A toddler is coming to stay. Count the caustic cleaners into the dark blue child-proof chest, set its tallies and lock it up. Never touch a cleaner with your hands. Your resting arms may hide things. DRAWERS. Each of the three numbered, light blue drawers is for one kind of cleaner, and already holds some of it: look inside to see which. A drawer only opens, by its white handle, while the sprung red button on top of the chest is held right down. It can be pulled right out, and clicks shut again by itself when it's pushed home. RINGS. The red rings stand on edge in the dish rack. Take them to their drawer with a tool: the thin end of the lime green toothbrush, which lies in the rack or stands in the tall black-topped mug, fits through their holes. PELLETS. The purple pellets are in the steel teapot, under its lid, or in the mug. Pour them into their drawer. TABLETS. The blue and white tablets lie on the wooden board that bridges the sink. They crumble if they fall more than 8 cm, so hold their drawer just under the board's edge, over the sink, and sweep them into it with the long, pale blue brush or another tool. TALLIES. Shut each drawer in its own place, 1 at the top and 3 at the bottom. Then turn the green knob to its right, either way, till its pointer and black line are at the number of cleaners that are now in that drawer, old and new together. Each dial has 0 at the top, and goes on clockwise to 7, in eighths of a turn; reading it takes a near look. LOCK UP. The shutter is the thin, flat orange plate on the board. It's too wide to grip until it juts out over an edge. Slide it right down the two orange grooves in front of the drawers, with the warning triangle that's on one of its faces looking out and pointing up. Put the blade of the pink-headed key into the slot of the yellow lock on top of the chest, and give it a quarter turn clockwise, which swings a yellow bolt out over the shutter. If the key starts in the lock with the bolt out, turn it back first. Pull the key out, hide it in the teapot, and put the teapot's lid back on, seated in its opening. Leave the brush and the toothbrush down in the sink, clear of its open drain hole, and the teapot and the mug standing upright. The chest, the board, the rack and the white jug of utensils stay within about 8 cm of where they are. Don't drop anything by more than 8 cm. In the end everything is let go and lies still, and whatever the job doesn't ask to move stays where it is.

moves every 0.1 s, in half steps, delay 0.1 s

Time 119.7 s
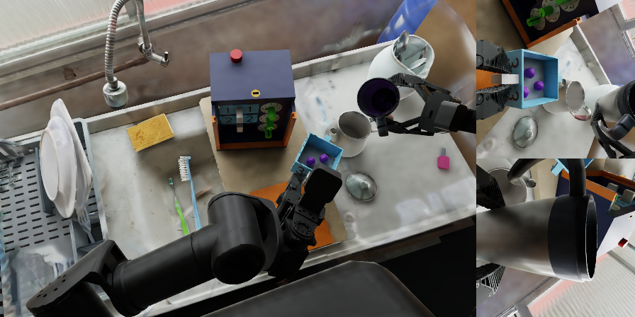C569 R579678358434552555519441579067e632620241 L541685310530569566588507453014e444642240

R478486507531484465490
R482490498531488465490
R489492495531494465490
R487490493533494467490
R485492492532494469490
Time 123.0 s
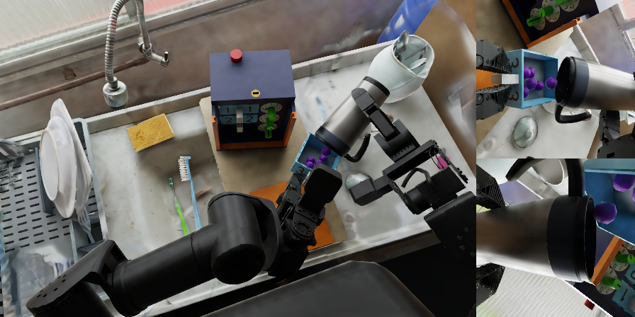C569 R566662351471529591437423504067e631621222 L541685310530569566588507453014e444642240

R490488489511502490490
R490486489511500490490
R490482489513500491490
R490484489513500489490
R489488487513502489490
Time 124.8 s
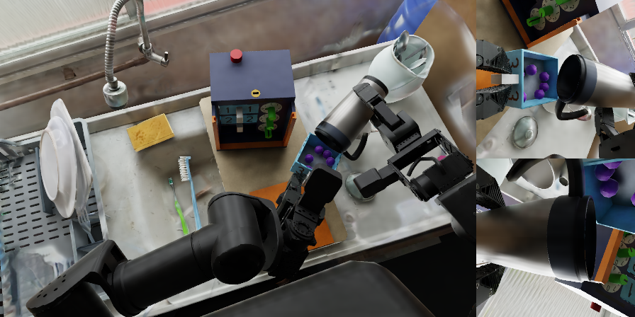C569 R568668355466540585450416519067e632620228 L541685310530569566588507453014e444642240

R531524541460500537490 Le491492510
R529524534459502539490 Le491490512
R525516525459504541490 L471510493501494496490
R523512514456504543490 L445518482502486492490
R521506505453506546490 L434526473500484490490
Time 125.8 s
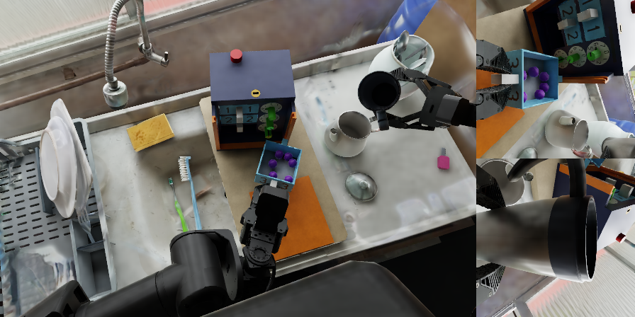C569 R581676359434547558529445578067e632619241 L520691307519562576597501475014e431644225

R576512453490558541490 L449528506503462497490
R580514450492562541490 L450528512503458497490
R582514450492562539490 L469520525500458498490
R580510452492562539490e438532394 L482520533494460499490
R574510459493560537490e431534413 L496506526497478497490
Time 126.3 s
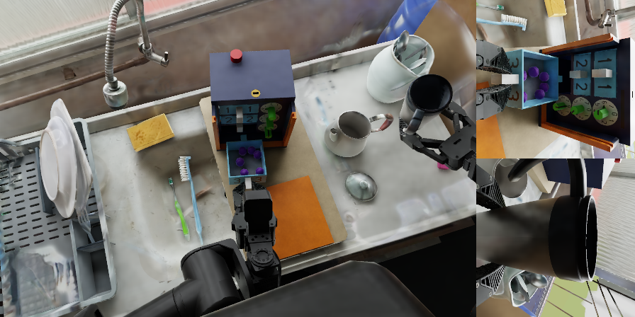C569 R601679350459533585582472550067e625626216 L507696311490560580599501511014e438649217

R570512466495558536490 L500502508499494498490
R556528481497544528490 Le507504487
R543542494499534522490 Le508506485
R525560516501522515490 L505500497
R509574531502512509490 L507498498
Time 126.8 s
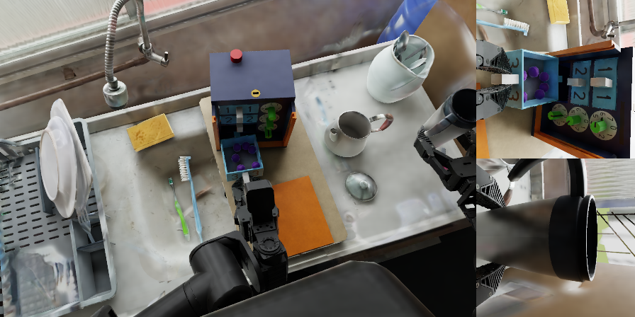C569 R617687345490530595599497512067e611635205 L506697313485561578598501518014e443651217

R502584544501504504490
R496586549e481538584
R496566540
R497546530
R498524518 Le508506485
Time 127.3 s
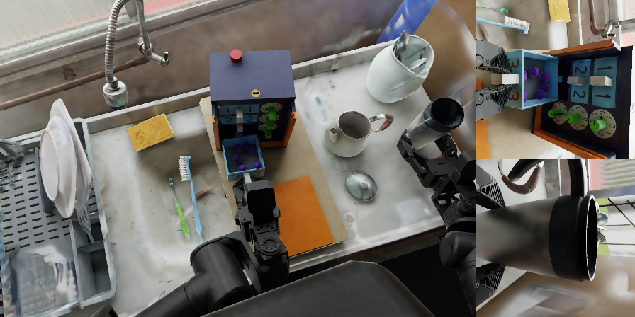C569 R618708353492530595600500508067e605643219 L507697313486561578598500518014e444651217

R498512510 Le510506484
R497502503
hold
R498496501
R498496501
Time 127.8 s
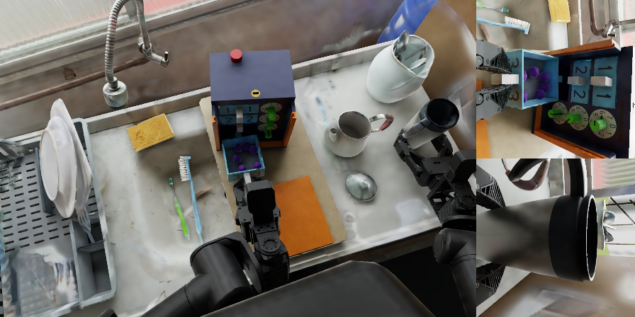C569 R618711355492530595600500508066e603645224 L507697313486561578598500518014e445652215

R498496501
hold
hold
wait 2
R500498500500500500529 L499500522
R500500500500500500529 L497500545
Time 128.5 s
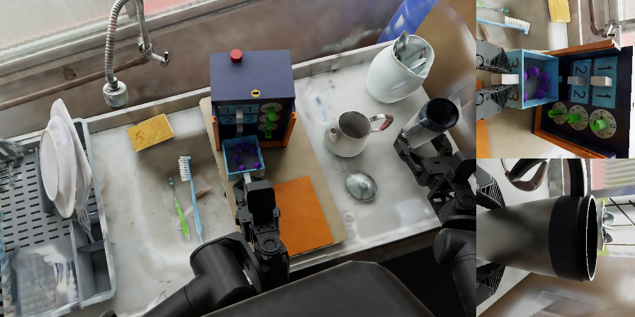C569 R618710355492529595600500508068e603645223 L507697314486561578598500517014e445652215

R500502498500500500525 L491498543
R503506497500500500512 L493498529
R505490464 L497498514
R506474434e526470428 L500494510
R512474410e529460410 L499494512
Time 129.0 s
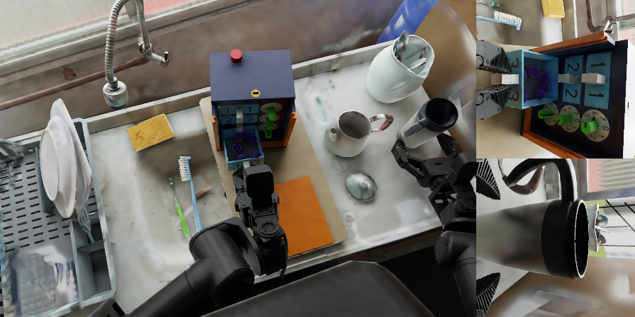C569 R618707352492528596600500508095e604644220 L507697320486561578598500517014e446651219

R509476405 L501498515
R508486442 L494506517508504500490
R504502474 L489514518516510502490
R501502496 L494510509510506502490
Re510494500 L500504502
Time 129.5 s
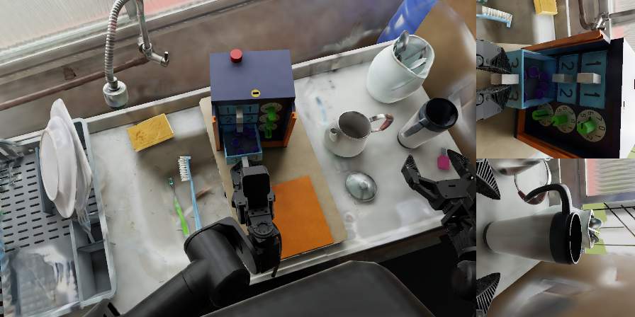C569 R619703338491529595600500509095e608638207 L506697324488556582599500514014e445651219

Re510494500
R501504496
hold
hold
hold
hold
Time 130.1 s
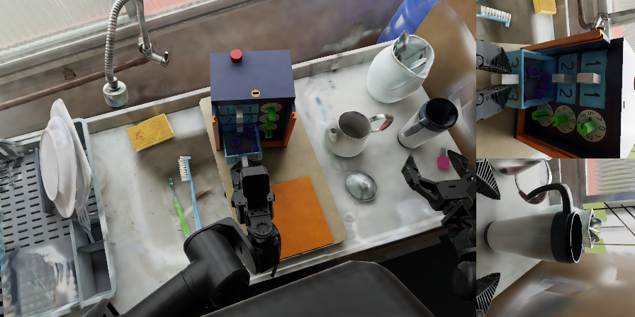C569 R619703338492529595600500509095e609637207 L506698324488555583599500514014e444651219

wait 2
R481482468509470504494 L492510506508510500490
R460466438521440507494 L484518515516518502490
R465482427513434497490 L486512530510512502490
R457488440509434490493 L492504539
R440492458503434478494 L494498550
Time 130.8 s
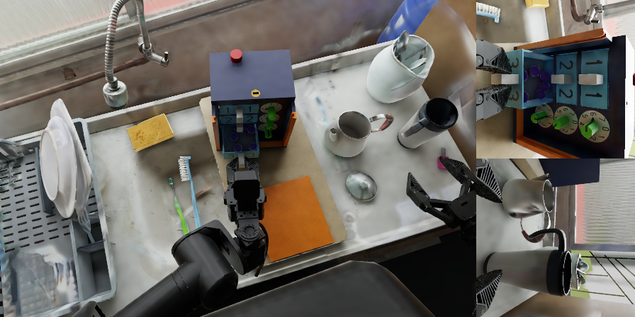C569 R609698325452519586587499549088e614635211 L504700328495550587600500506014e441650220

R432506467496438468500 L496498550
R423504469495434464500 L494496548
R420506464493432461500 L495496544502500499490
R420506464493434461495e543462535 L495498538
R421506462493434461495e537464540 L496498532e501490529
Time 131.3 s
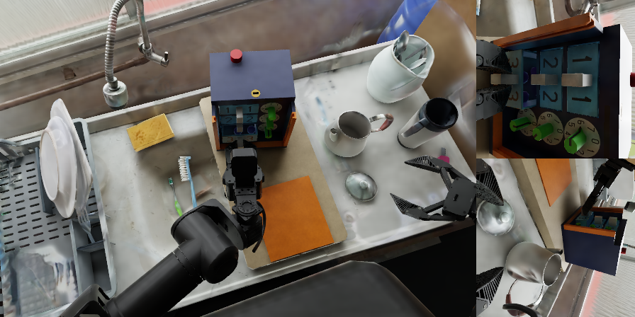C569 R590700315421542544540483590083e626627222 L503700339495549587600499506014e444649226

R422504466493434461494 L496498526e498488526
R420504466493432461500 L497500522
R418502467495432462500 L498500518
R418502467495432464500 L498500516
R448494487499460481500 L497500512
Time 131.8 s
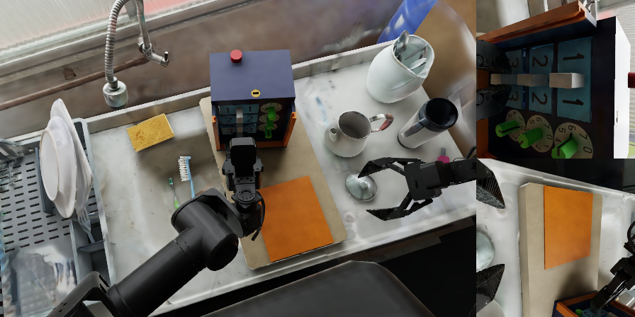C569 R570704303431572492476488596077e633619235 L503700345495549587600499506014e444647231

R479488509503488497500 L497500505
R499498504
hold
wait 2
L498500500500500500514
L498498500500500500514
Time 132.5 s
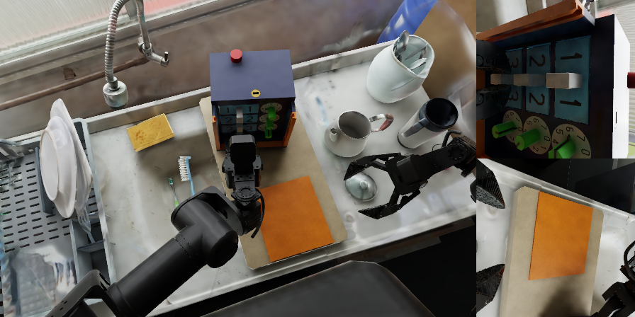C569 R566703303436575484465490593077e633618241 L503700346495549587600499506014e445647231

L500496473501500502512
L503494447503498503506
L522498444506504500500
L536496455511508499500
L564496477521516499500
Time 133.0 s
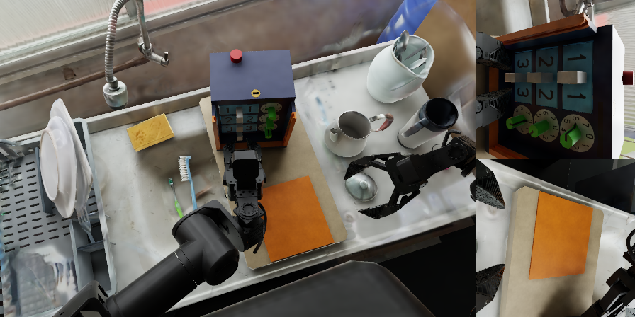C569 R566703303436575484465490593077e633618241 L504698338495545589600500505027e443648227

L593500490529524499500e532506504
L576512502520518501500e537502515
L547512518512512503500
L519506532508504502500
L507508531
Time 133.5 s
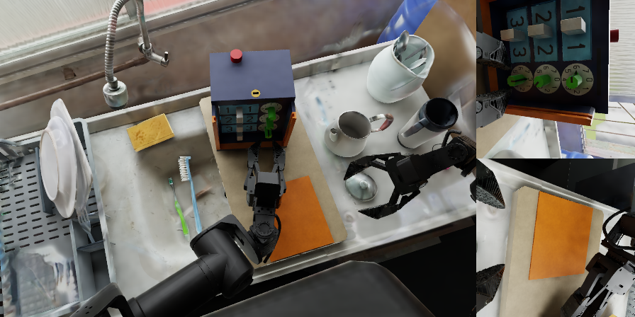C569 R566703303436575484465490593077e633618241 L520698339509528595600499491027e450649228

L502506525
L501502523
L501500513500500500481
L499498506500500500481
L500498502500500500486
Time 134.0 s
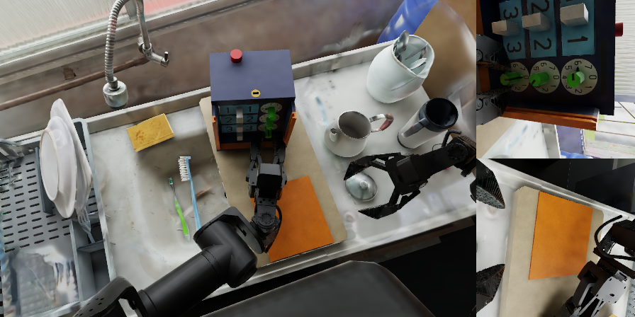C569 R566703303436575484465490593077e633618241 L521700344509528596600500491020e454649231

L500498502500500500492
L500498502500500500492
L500498502500500500491
hold
hold
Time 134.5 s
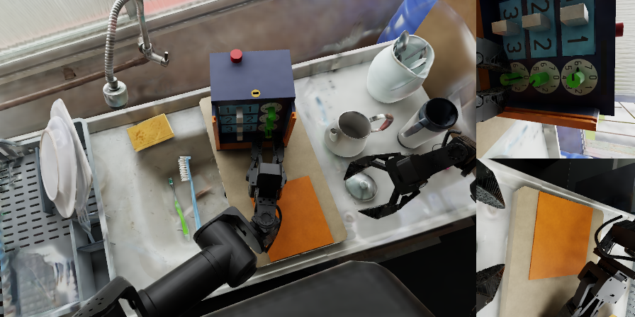C569 R566703303436575484465490593077e633618241 L521700344509528596600500491018e454649230

L500498502496498476490
L500498502492496451490
L500498502489494444490
L500498502489492444490
L498498501490492442490
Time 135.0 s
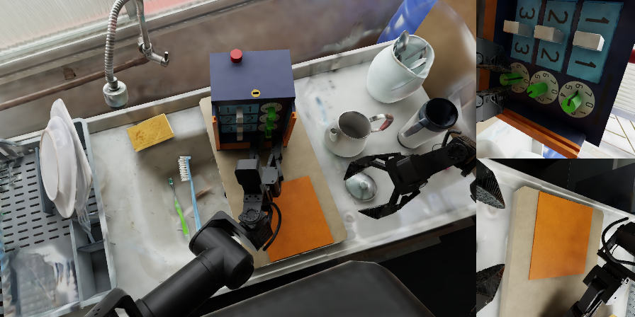C569 R566703303436575484465490593077e633618241 L521700344516530594594467495018e454650227

L498498500490492442490
L498498500489492444490e504506484
L496498499489490444490e503504486
L498498500491490446490
L496500499491490444490
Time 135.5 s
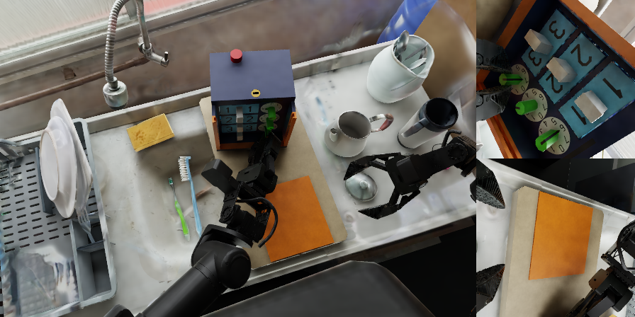C569 R566703303436575484465490593077e633618241 L522700344526528592564423506016e456652221

L496500499492488442490
L496500499491488444490
L496500499489488444490e504502491
L496500499489490444490e499500496
L496500499495494470490
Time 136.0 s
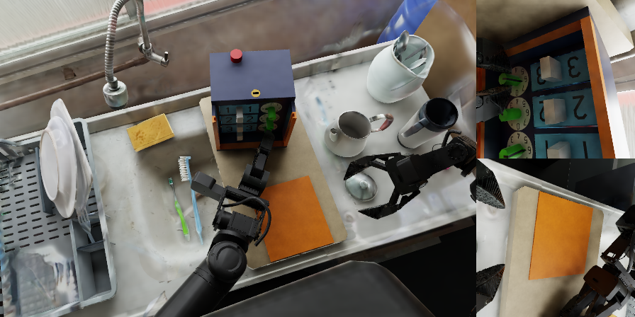C569 R566703303436575484465490593077e633618241 L522699344531521593514402517018e459653217

L496502499500498494490
L496502499500498500514
L497502497500498500510
L497502497500500500507
L501504496e491498504
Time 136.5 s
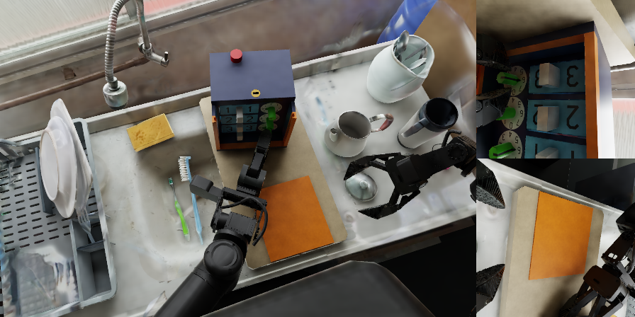C569 R566703303436575484465490593077e633618241 L521699345531519593506402518026e459653217

L501504496
L500504498
L500504498
L500504498
L500504498
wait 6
L492498473
L483494451
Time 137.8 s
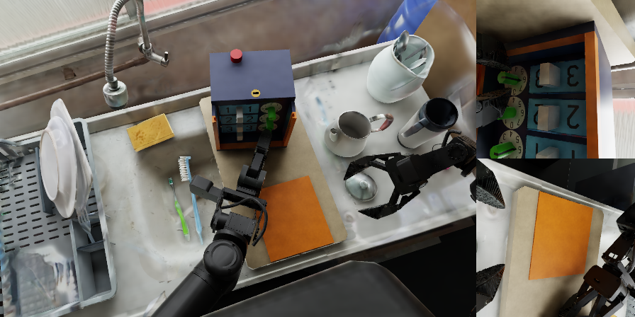C569 R566703303436575484465490593077e633618241 L521699344531519593506402518026e457653217

L493466461508504543500
L506440485518508585500
L518414500524514593500
L514420503522514594500e447474571
L510420509523514597500e446464583
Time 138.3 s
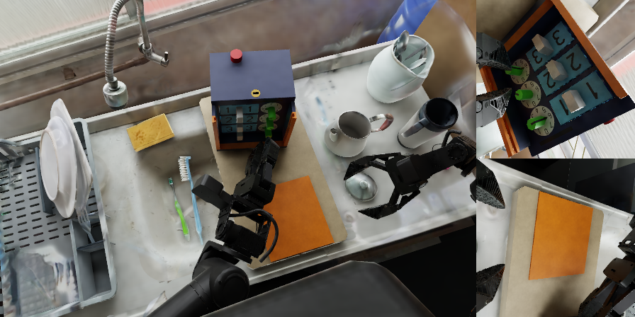C569 R566703303436575484465490593077e633618241 L519691336522528594562422509027e448652218

L514420510523518597500
L509420513523516597500
L506418516523516597500
L512446528516510553500
L513474540507506512500
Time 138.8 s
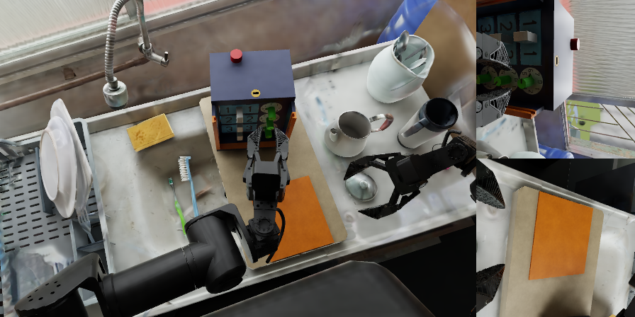C569 R566703303436575484465490593077e633618241 L519676338509526596600497492027e438642237

L509500529
L504496524
L507494514502500499482
L506492510502500499482
L505490505502500499486
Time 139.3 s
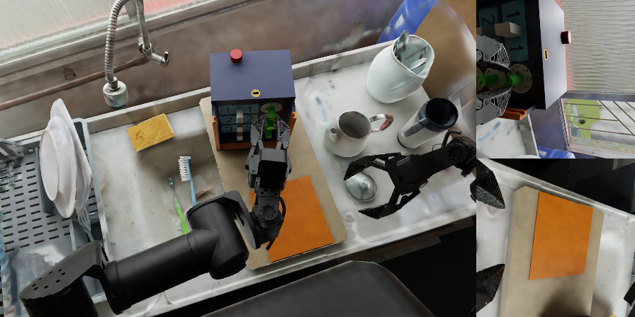C569 R566703303436575484465490593077e633618241 L521676343509525596600500491020e440640241

L500492506502500499492
L500492506502500499492
L500492506502500499492
L500492506
L500492506
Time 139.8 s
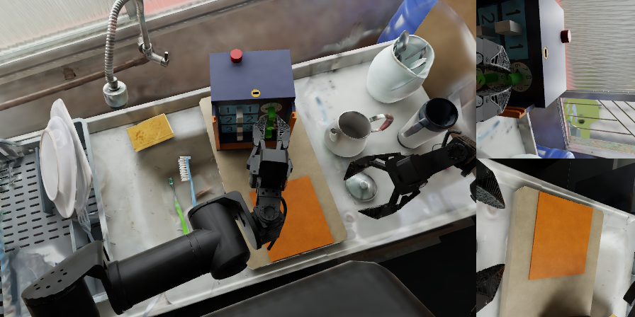C569 R566703303436575484465490593077e633618241 L521676343509525596600500491018e441641240

L500492506
L500492506
L500492506
L500492506
L500492506
L500492506
L500492506
L500492506498498477490
L501492504493496455490
L501492504493494447490
L499492506493494447490
L499492506493494447490
L497492505493494447490
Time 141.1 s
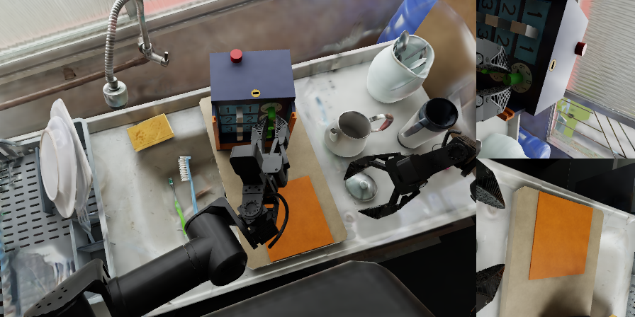C569 R566703303436575484465490593077e633618241 L521676343516527595592460496017e442645234

L497492505493492447490
L495492505493492447490
L495494505498494468490
L493494504500496492490
L493494504500498500514
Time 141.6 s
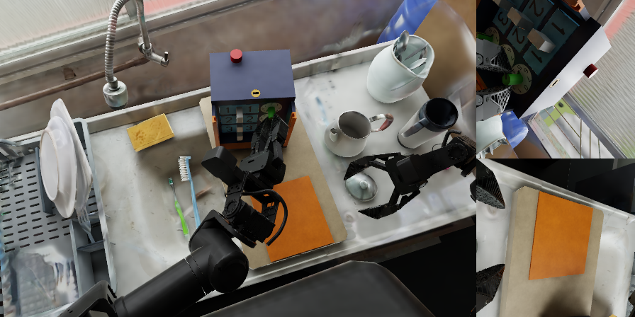C569 R566703303436575484465490593077e633618241 L522675344522525594570429503016e444648227

L493492502500498500512
L495492503502498499510
L499490504
L501492502
L501492502
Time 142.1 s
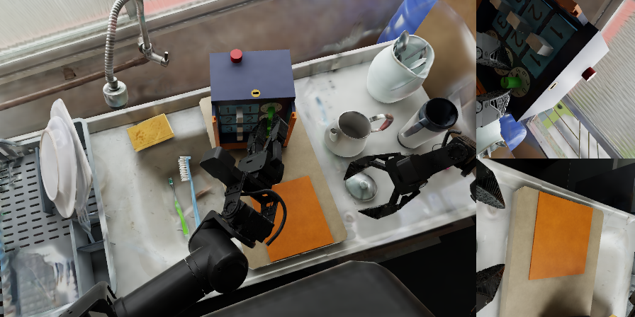C569 R566703303436575484465490593077e633618241 L521676344521526594570429504027e444648227

L501492502
L502494500
L502496500
hold
hold
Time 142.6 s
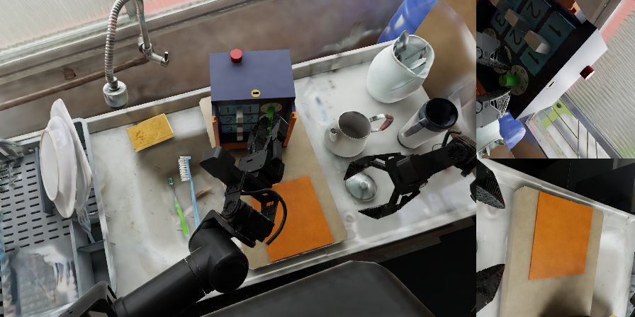C569 R566703303436575484465490593077e633618241 L521675344521525595570429503027e444648226

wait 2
L496494476
L490486450
R490504498505504479500 L481508437517518523500
R479510493508506459500 L476528440538536547500
R466502481509502457500 L465546442542540556500
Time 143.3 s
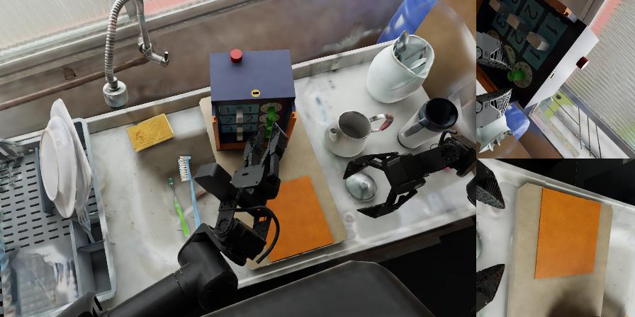C569 R565705304445583488467492594077e634617242 L519672335528516595577437488027e436647222

R464502479509504457500 L464542446542538554500
R461500484509504457500 L462540447542538554500
R456498487508504459500 L462544447542536556500
R452498494510504459500 L459540442539534557500
R446498493510504459500 L458540438536534561500
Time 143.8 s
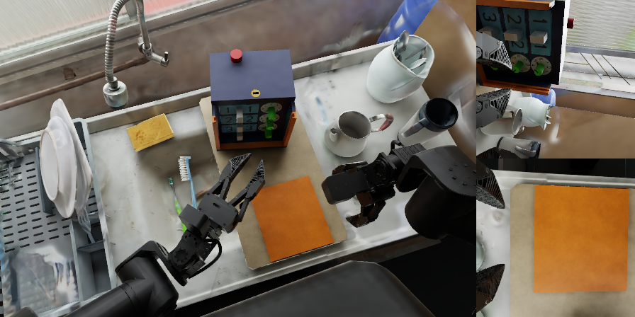C569 R562707300487599497471499596077e630620248 L512681319557500582582494443027e420640218

R453496499507500481500 L455536433534532564500
R464498503 L455534431533528566500
R495498505 L473514460519516538500
L487500493504502509500
hold
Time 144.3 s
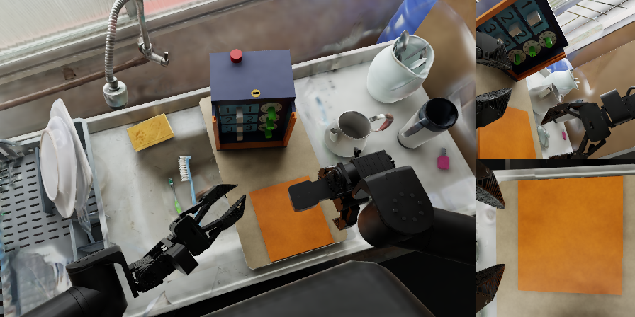C569 R555707299500600501472499596077e621629256 L504688304572511568559543431027e407630216

hold
L498502501
L498502501
hold
hold
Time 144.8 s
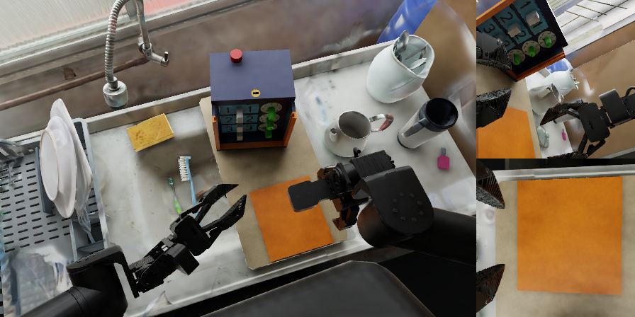C569 R555707299500600501472499596077e621629256 L504688305572512568559543431027e406629216

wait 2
R500514500 L489508479508508516500
R500526500 L480516458518516535500
R501534496 L475518452521520540500
R499534496 L479514453521522538500
R483522494498496500500 L478516455520524534500
R469510490498494500500 L478516455521528530500
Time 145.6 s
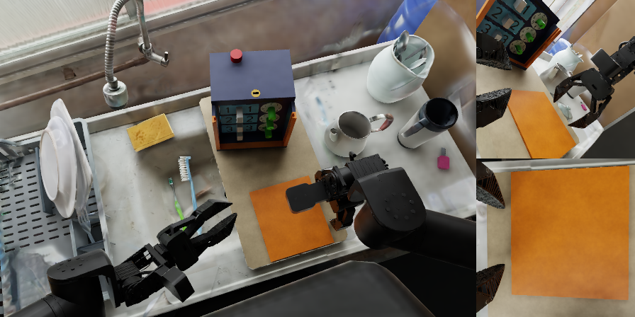C569 R554713300500600501471499596077e619631255 L499692294577524559530568433027e400622213

R452500494500486500500 L478518457522534526500
R443500496500480500500 L479518460521536524500
R437500495500478502500 L474522465521538522500
R440500493500478502500e469508534 L476520463522540520500
R440500491500478500500e469506535 L475522467522540520500
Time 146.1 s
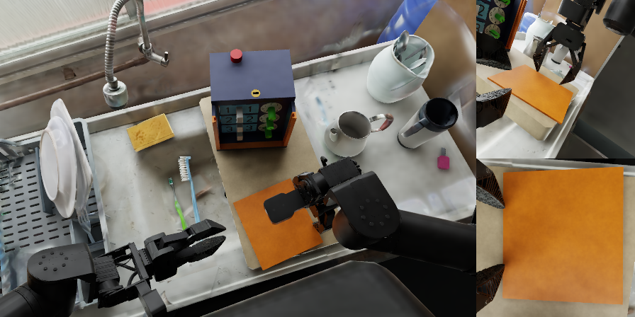C569 R542713298500600500458500591077e612635259 L494697281587532537493584446027e397617215

R440500491500478500500 L478520466522540520500
R440500485500476500500 L477520468522540520500
R442500484500476500500 L480518466520540519500
R464500489500486502500 L488510483512522511500
R488500497 L496500499503506503500
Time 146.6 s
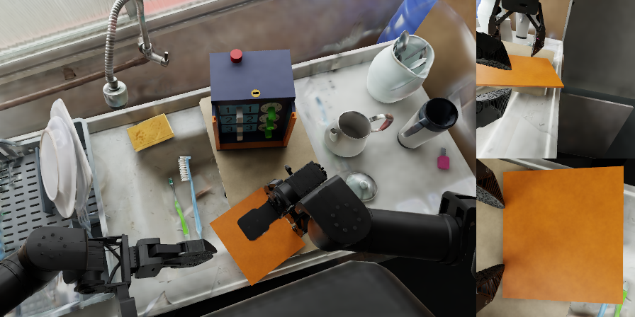C569 R528713295500600500441500581077e604638264 L489702272590543513462588470027e397614221

hold
hold
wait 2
R514460510499504506500 L504508501
R529420517497506512500 L510516502
R532438522491516535493 L514518501
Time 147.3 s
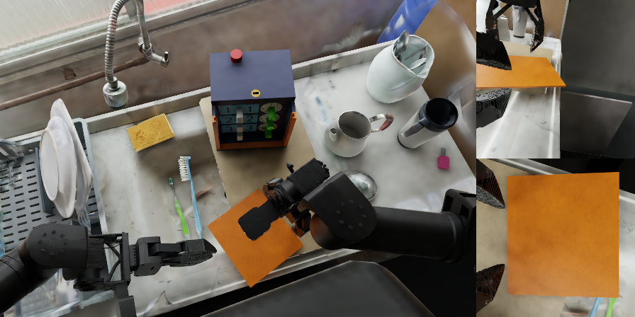C569 R529708295496600499441499581077e607635264 L489703272589543511461588471027e398614222

R530474514485526554493 L513518499
R548492508482530557490 L516518500
R549496504480530557493 L522516501
R555502503478532554492 L527514500
R551504502478532556494 L527516500
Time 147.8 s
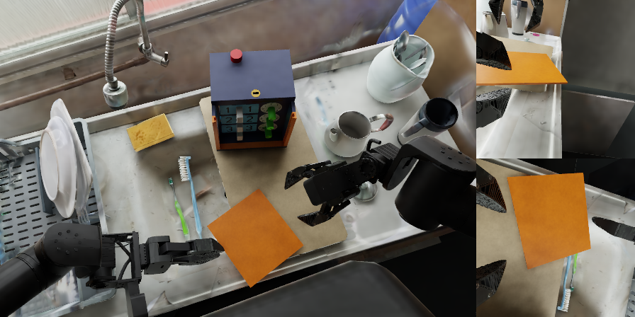C569 R532699298444583491465486592067e629621250 L494707273589543511461588472027e400617224

R549508500478530556492 L525516500
R545510501477532558494 L523514499
R536506503477532560492 L515510499500500500472
R532506506477532560495 L507506498500500500472
R526502511478532563493 L500504498500498500481
